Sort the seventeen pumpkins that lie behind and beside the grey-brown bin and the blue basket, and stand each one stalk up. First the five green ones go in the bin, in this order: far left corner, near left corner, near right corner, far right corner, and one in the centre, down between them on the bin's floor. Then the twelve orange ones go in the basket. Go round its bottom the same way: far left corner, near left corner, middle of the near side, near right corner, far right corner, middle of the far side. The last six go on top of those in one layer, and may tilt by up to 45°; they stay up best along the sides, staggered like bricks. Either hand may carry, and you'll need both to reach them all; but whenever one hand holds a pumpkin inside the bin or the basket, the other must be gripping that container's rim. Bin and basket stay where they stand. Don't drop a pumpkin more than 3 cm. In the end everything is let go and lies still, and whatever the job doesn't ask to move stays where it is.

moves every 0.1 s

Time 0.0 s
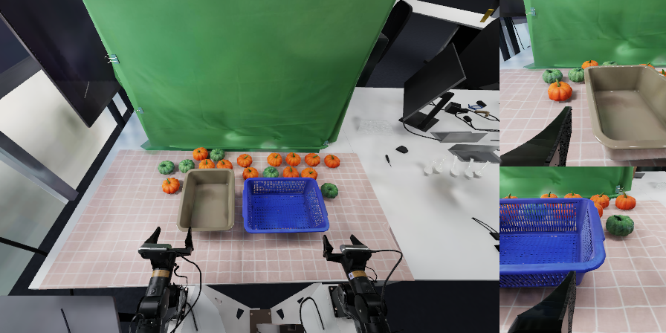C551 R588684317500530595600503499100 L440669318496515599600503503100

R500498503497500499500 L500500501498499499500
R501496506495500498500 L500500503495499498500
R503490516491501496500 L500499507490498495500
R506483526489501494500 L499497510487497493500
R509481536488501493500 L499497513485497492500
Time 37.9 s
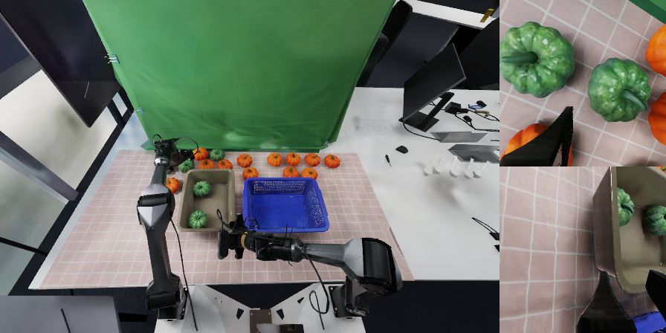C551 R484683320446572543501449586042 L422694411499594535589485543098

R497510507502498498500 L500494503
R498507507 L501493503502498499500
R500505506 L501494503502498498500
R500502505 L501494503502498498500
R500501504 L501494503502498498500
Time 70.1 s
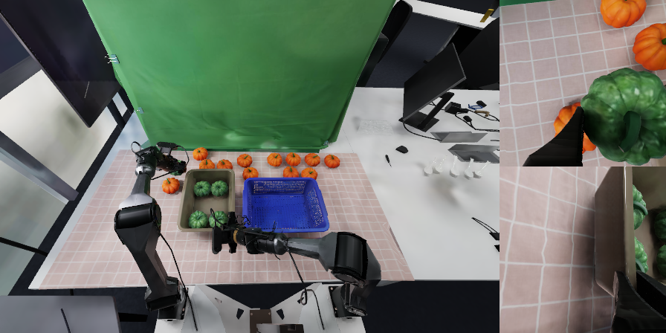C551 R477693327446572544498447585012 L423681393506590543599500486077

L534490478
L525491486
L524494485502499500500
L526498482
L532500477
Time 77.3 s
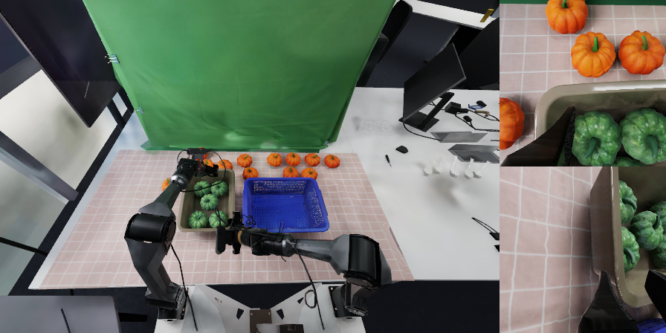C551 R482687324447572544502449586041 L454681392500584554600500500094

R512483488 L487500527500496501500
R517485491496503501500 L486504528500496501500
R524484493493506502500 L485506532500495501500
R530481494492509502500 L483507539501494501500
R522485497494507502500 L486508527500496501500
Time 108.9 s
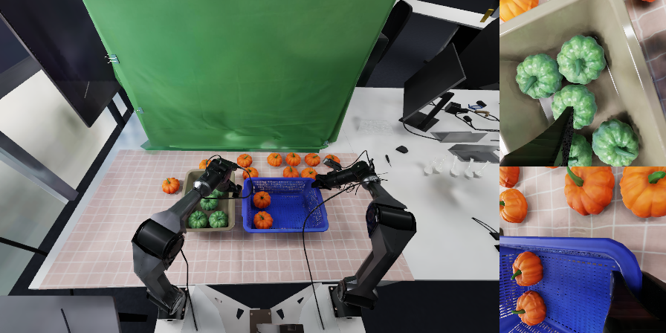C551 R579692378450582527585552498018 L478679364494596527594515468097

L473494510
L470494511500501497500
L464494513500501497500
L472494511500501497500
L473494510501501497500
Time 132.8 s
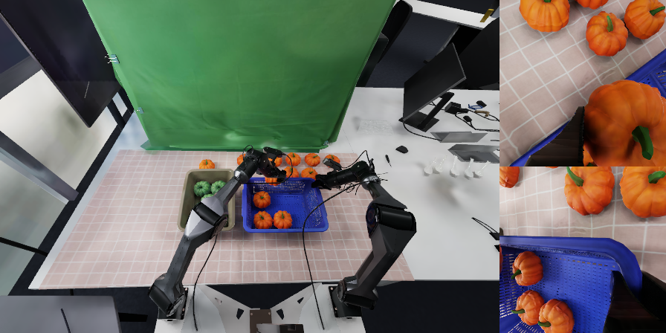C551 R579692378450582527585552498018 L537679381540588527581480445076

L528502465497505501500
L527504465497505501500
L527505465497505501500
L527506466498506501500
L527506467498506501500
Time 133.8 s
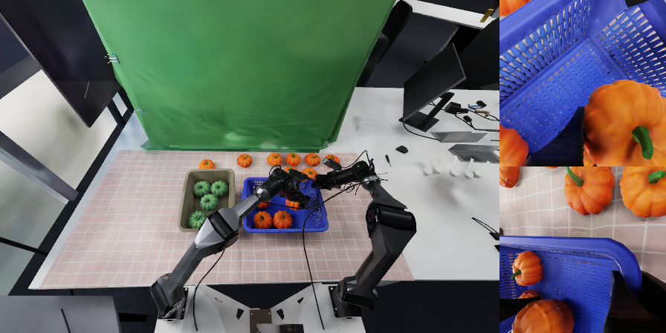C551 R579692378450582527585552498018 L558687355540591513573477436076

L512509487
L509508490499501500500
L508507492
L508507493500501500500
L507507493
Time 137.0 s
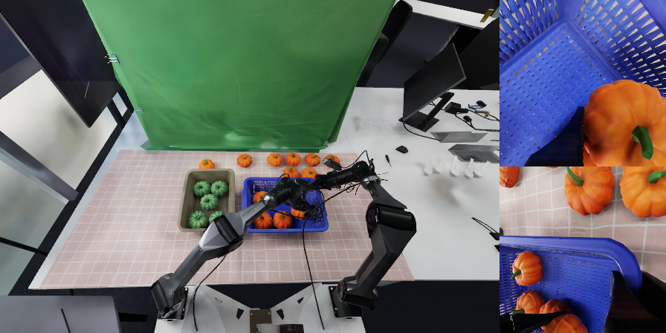C551 R579692378450582527585552498018 L564693347539591509570476433076

L508526488497502502500
L507528491497501501500
L506526494
L504520496
L502516496
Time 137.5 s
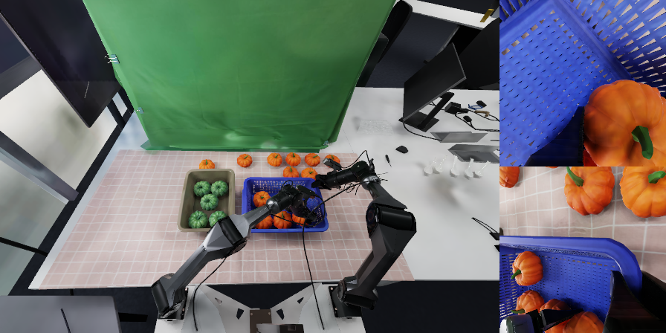C551 R579692378450582527585552498018 L566703344538592507570475433076

L501510497500501500514
L500506498500501501511
L500503498499501501505
L500502498
L499502498
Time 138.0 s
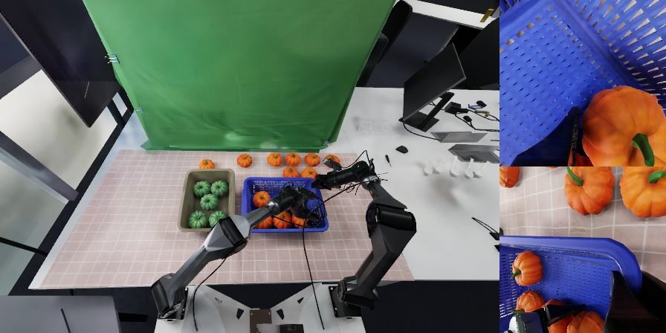C551 R579692378450582527585552498018 L567704344539592507570475433087

L498501498
L496494499500500501500
L494486500
L488471507503499501500
L481456515505497501500
L471448530508495501510
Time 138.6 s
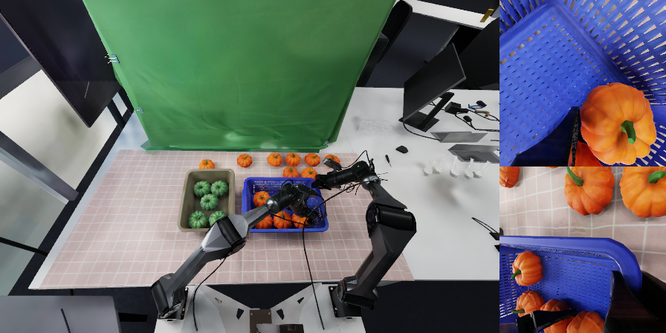C551 R579692378450582527585552498018 L565697346539592510571477433089

L463448540509494501510
L460460543508494502506
L462472540507495503500
L465479536506496503500
L474485525504497503500
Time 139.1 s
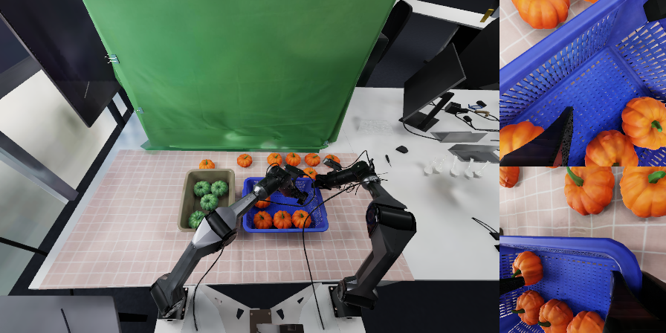C551 R579692378450582527585552498018 L552684362536591522577484438097

L474486525505498502500
L472487528505497502500
L468487533506497502500
L473489528505497501500
L473490529505497501500
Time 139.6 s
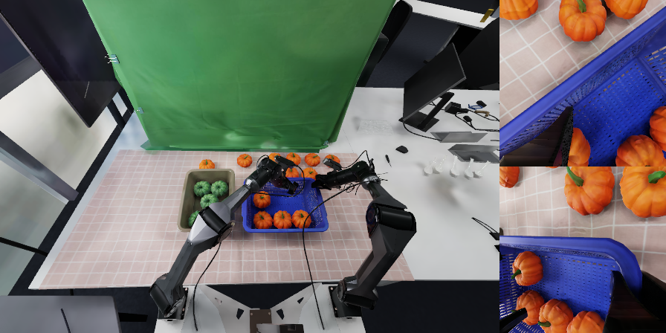C551 R579692378450582527585552498018 L544682372534590527579488440097

L473490532506497500500
L471490535507497500500
L478491528506498500500
L475493530506497500500
L473496533506497501500
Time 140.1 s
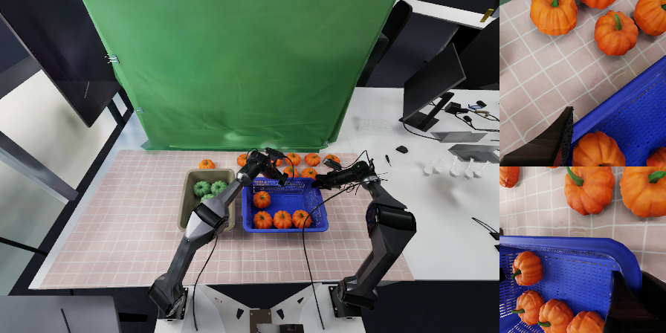C551 R579692378450582527585552498018 L534680383533588534582491444097

L471500537507496501500
L477501529505497501500
L475505530505497501500
L474507532505497501500
L472508536506497500500
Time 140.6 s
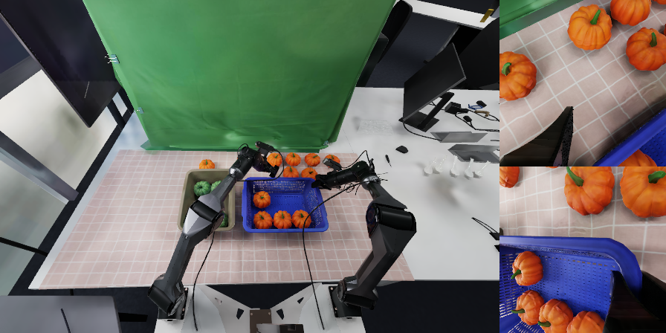C551 R579692378450582527585552498018 L524681396531585542585495447097

L478507528505498501500
L475507529505497500500
L474508531505497500500
L472509534506497499500
L478508526504497499500
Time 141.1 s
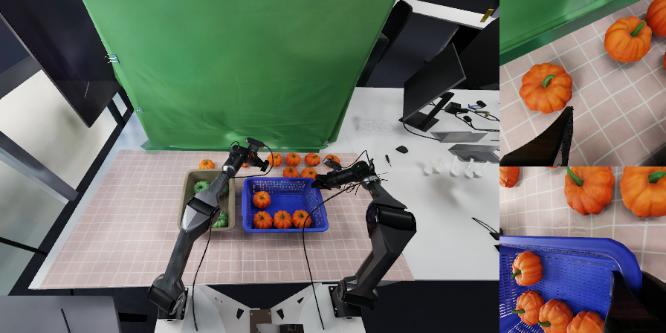C551 R579692378450582527585552498018 L514685408529582549587498451097

L478509526504497499500
L478509526505497499500
L480509526505498499500
L482508523504498499500
L485506518503498499500
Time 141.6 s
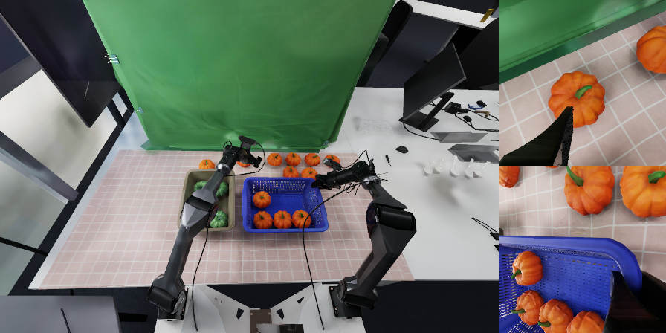C551 R579692378450582527585552498018 L507690417528579554589500454097

L488505514503498500500
L490505512503499500500
L492505511
L492505510502499500500
L492504509
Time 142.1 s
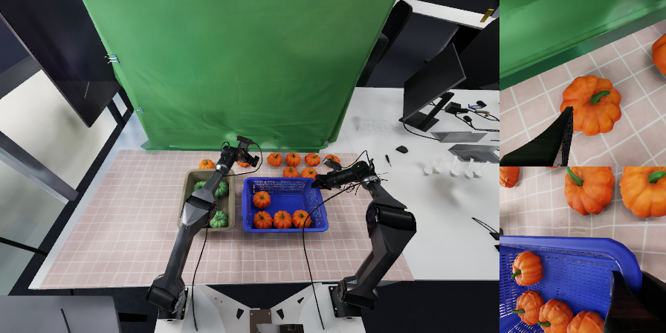C551 R579692378450582527585552498018 L505692420527578556590501455097

L492504509502499499500
L492503509
L493503507
L494503504
L496501503
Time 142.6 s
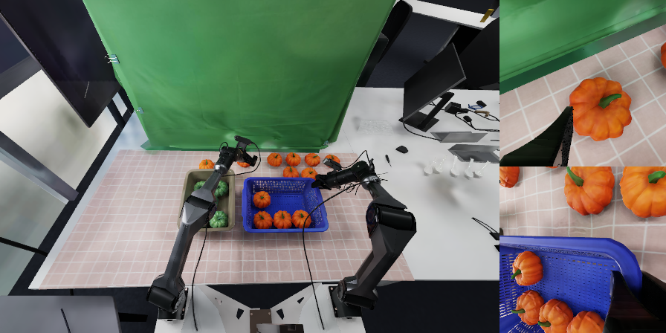C551 R579692378450582527585552498018 L503694422527577558590501456097

L497500502
L497500502
L497500502
L497500502
L497500502
L497500502
L496500502
L497500502
L496500502
L496500501
L496500501
L496500501
L492503507502499500500
L488506513504498500500
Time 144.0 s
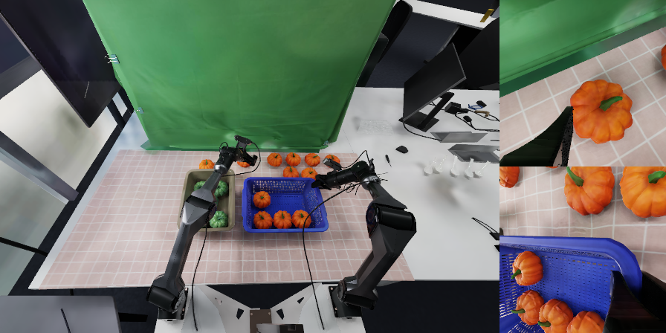C551 R579692378450582527585552498018 L503693423528576558590501456097

L489517515504498499500
L491529515
L494533511
L497532507
L498520506
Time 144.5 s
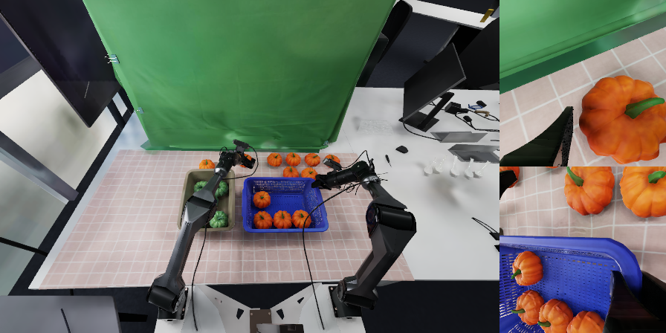C551 R579692378450582527585552498018 L501705427527575560591502458097

L498511506
L498505504502500500495
L497500503502500500495
L497499503501500500490
L497498502501500500490
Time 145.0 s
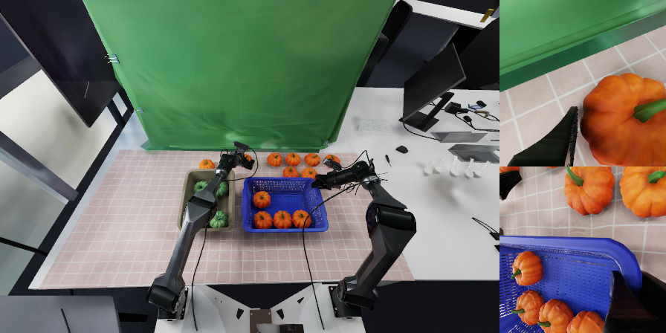C551 R579692378450582527585552498018 L501707428527574562591502458087

L497497501500500500490
L497498501500500500490
L497498501500500500490
L497499501500500500490
L497498501500500500490
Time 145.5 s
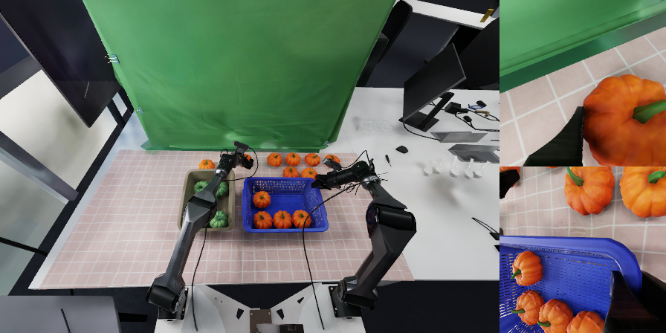C551 R579692378450582527585552498018 L501707429527574562591502458077

L497498500500500500490
L497498501500500500495
L497499501500500500495
L496492499500500500495
L496485498500500500505
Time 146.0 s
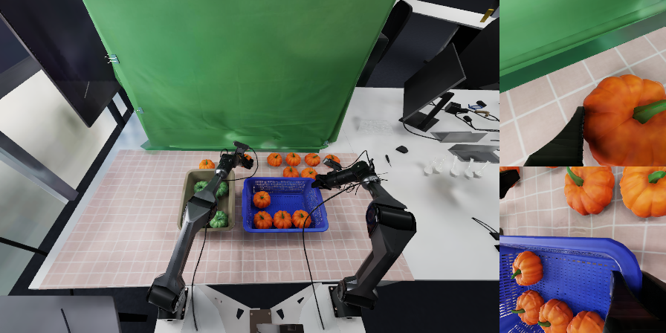C551 R579692378450582527585552498018 L501707428527574562591502458077

L497472494
L498460489501501501500
L508453479500502501500
L518452472
L528462468499503502500
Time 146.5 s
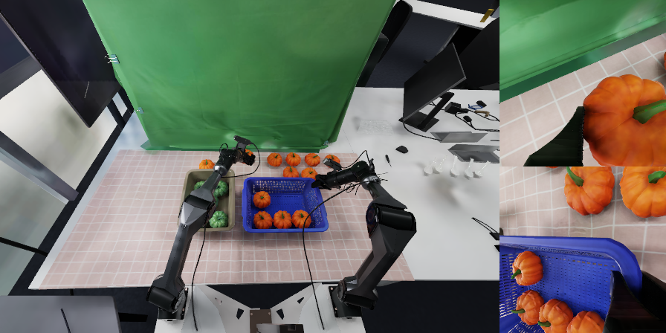C551 R579692378450582527585552498018 L503694424528573562590502457077

L532473467499503502500
L530481468498503502500
L517489478
L516488479499501501500
L519486476499502501500
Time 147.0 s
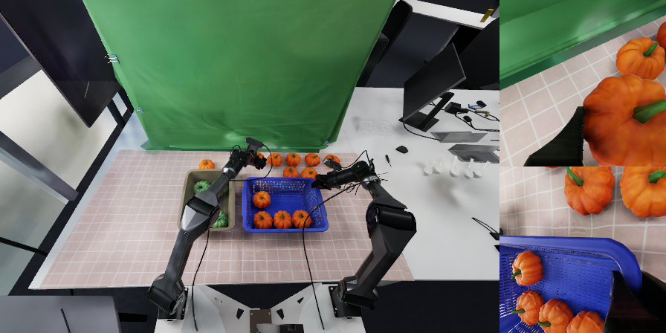C551 R579692378450582527585552498018 L516686412530574560588503453077

L524484472
L519486479
L519487478500502501500
L519488475500502501500
L522487471500502501500
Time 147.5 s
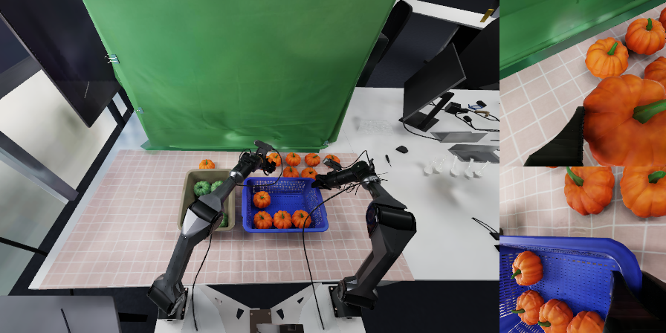C551 R579692378450582527585552498018 L527682403532574559587503450077

L517488478
L519489478500502500500
L520490476500502500500
L523491472500502500500
L517492478
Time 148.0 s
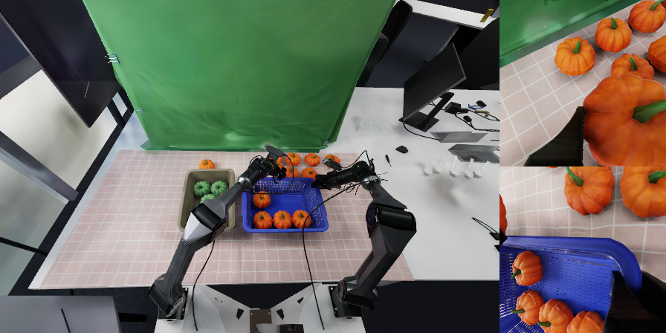C551 R579692378450582527585552498018 L536679394534574558585502447077

L518493477501502500500
L519494475501502500500
L524494471502503499500
L519493479502502499500
L519495478502502499500
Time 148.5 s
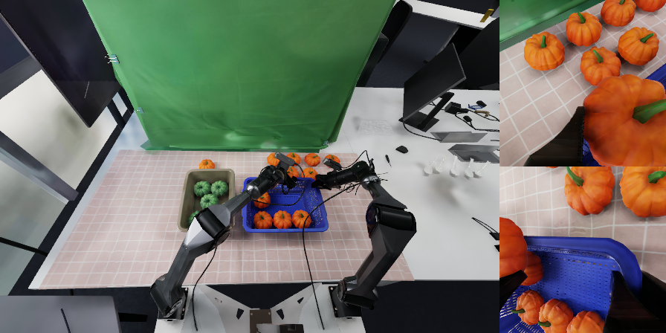C551 R579692378450582527585552498018 L546679383537574556583502444077

L520498476501502499500
L524501472501503498500
L518499479502503498500
L516505484501502498500
L514509488501502498500
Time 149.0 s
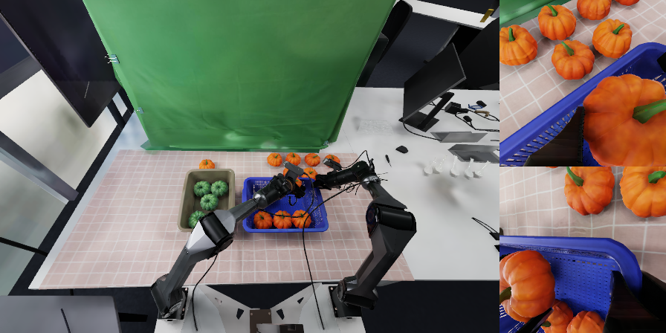C551 R579692378450582527585552498018 L555682373540574555581500441077

L513512489
L513515490
L509514493500501500500
L506514496
L504513498
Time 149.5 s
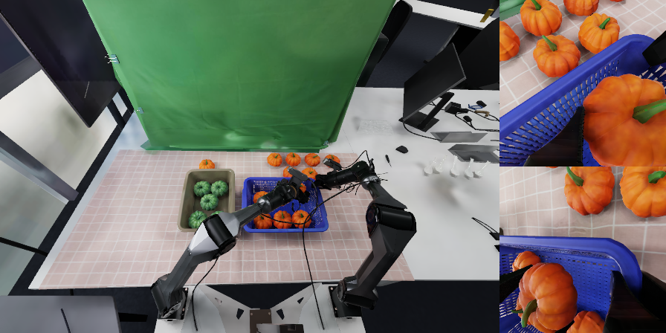C551 R579692378450582527585552498018 L560686369542573554580499440077

L504512499500501500500
L503512499
L503511498
L503511498
L503511498499501501500
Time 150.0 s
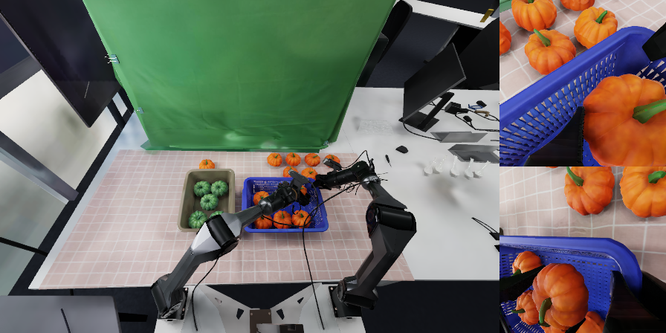C551 R579692378450582527585552498018 L562690368543573554579498439077

L501509499
L500506500
L500502501
hold
hold
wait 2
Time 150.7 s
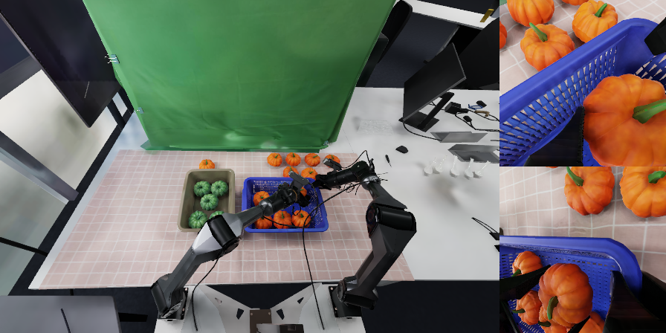C551 R579692378450582527585552498018 L562692368543573553579498439077

hold
hold
hold
L504502501
L509505500498501500500
